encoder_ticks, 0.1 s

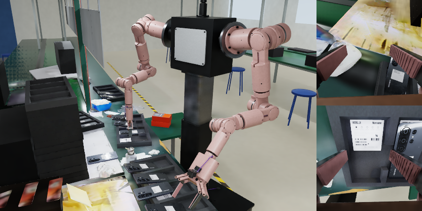R joints -114 90 96 -108 11 83 36, 239 -357 61, 0 0 -100, -50 -87 0, 80. L joints -80 -99 95 -99 20 42 -25, 570 447 192, 74 1 -68, -1 -100 -2, 81. Torso joints 270. Base. Camera 1145 1008 849, -60 -72 -34, -77 64 0
756,3077,3145,820,2176,2993,2462,80,1141,927,3124,922,2271,2526,1768,81,270,0,0,2048

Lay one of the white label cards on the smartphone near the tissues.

752,3081,3141,878,2170,2931,2460,81,1141,927,3125,922,2271,2526,1768,81,270,0,0,2048
